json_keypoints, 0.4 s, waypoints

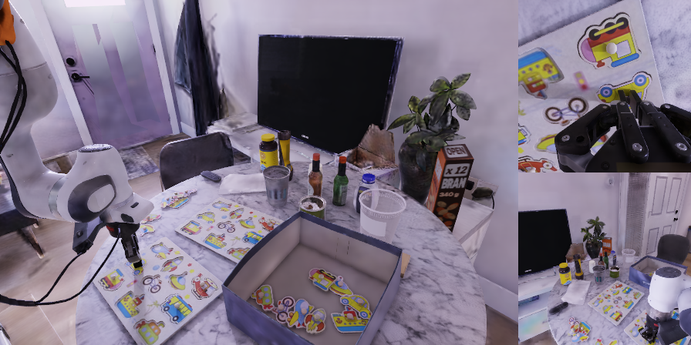R 362 240 20, 0 1 -100, 43 90 1, 12. Camera 147 -421 599, 66 58 -48, 64 -77 -6
{"arm": {"points": [362.1, 239.5, 140.3, 355.2, 225.8, 20.2, 368.9, 254.7, 20.4]}}

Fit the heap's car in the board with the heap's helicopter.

{"arm": {"points": [362.5, 239.7, 140.0, 357.7, 230.1, 19.9, 367.4, 250.9, 20.1]}}
